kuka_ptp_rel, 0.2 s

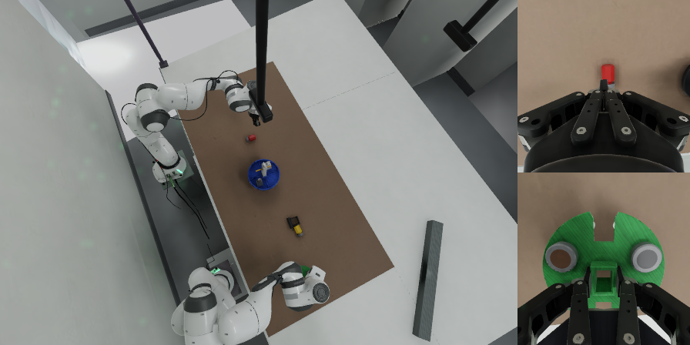R joints 21 -14 -43 -142 -12 130 -91, 412 -571 97, -4 1 -100, 98 -18 -4, 33. L joints 13 2 -25 -114 1 117 -2, 561 333 176, -1 0 -100, -13 -99 0, 0. Camera 273 -331 1453, 13 28 -95, 91 -42 0

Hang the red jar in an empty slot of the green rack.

R: PTP_REL {A1 0.18, A2 -1.39, A3 3.19, A4 -0.12, A5 0.43, A6 -1.63, A7 2.59}
R: GRIP(0.0)
L: GRIP(0.0)
